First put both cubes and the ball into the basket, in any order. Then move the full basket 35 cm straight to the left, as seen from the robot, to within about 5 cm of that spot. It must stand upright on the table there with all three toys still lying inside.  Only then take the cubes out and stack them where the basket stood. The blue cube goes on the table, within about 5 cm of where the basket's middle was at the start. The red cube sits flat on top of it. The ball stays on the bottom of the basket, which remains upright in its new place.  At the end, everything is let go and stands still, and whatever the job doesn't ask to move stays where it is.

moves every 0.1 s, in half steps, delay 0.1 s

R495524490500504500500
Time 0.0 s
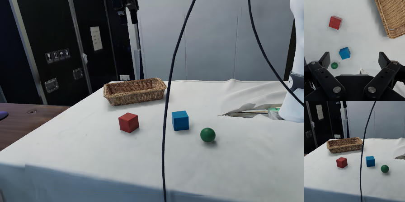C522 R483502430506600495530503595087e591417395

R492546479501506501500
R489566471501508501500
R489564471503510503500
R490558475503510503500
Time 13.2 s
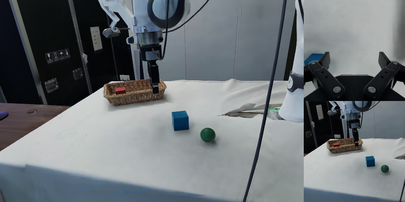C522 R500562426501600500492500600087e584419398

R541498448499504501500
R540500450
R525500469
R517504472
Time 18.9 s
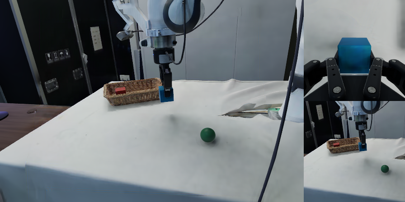C522 R509565430500600501492499600050e587418398

R478488563497498500490
R477488561499496501490
R479488559
R477490561
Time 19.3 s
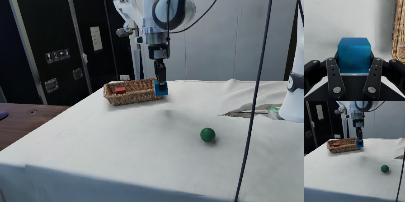C522 R505563443500600500489500599050e583420402

R476488562499498499490
R476488562
R477488561499496499490
R477488561
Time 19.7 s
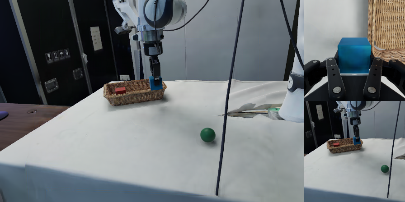C522 R500561456500600500488500599050e579423407

R477488561
R476490562500496500490
R476494562
R477504561
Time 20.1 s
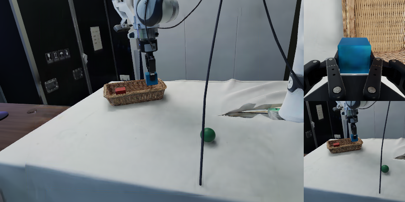C522 R495560469500600501485499599050e574427411

R477510561497498500490
R479524556
R481532550
R486544533499498499490
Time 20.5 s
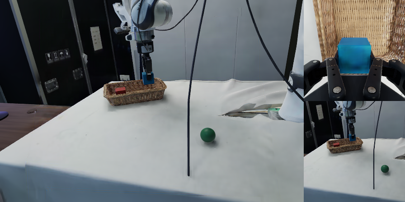C522 R491564481500600501484499599050e569434418

R488542519
R490534508
R494524503
R497520503
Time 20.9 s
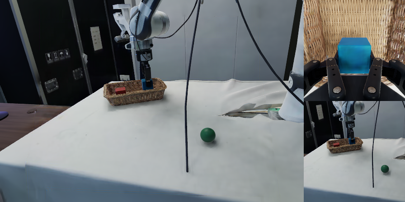C522 R490573485501600500484500599050e564440422

R499516501
R497514500
R497508500
R497508500
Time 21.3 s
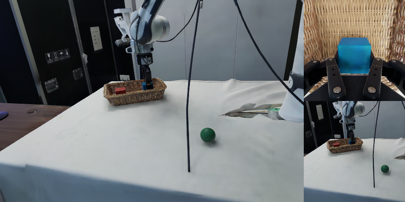C522 R490577485501600500484500599050e562442423

R497510500
R497512500
R497506500499498501537
R497500500499498501537
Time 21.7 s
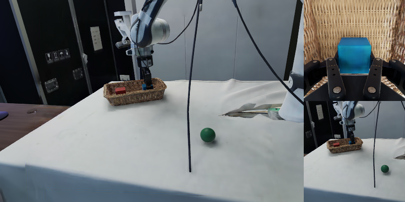C522 R490580486501600500483500599050e561443424

R499500499499500501537
R499498499499500501529
R499496499499500501520
R499496499499500501512
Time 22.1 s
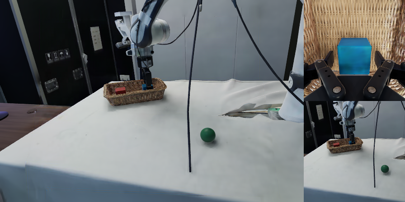C522 R490580486501600500483500599080e561444424

R499496499
hold
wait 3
R501472499
R503446497
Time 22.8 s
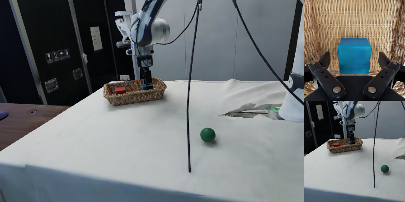C522 R489579485500600500483500599087e562442424

R509430481
R518440465
R526464448
R526474442
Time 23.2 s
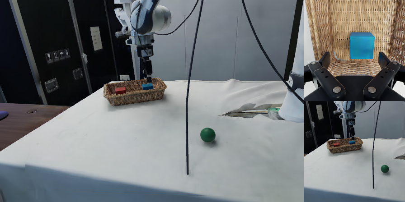C522 R491567480500600499483501598087e568435419

R527482441
R530488441
R530496438
R530496438
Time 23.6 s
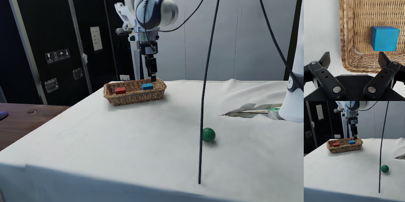C522 R497563468500600499483501598087e574428412

R528496436
R528498436
R528500436
R527500438
